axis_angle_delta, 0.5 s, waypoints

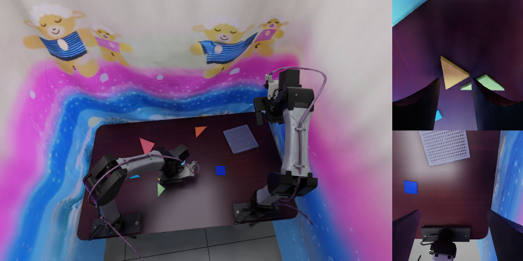R 274 -356 316, 45 0 -89, 0 -100 0, 87. L 185 95 21, 1 -1 -100, -100 -4 -1, 40. Camera -162 -41 1000, 53 -3 -85, -10 -100 -2

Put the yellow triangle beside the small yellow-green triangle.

right position: 0.0 0.0 0.0; rotation: -0.05 -0.99 -0.09 0.1
left position: 3.5 0.6 3.2; rotation: 0.66 0.51 -0.55 0.6; gripper: 3.0
